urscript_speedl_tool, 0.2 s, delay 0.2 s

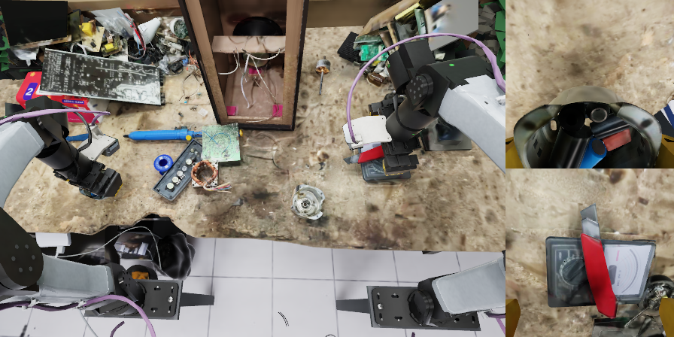R 238 585 312, -6 99 13, -12 -14 98, 93. L -409 635 259, -3 100 0, 93 2 -37, 75. Camera 726, -6 91 41, 100 7 0

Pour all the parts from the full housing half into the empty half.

speedl(in_tool([0.060, -0.016, -0.023, -0.19, 0.50, 0.25]), a=5) # right
rq_move(0) # right
speedl(in_tool([0.046, 0.064, -0.087, 0.14, 0.05, 0.72]), a=5) # left
rq_move(160) # left
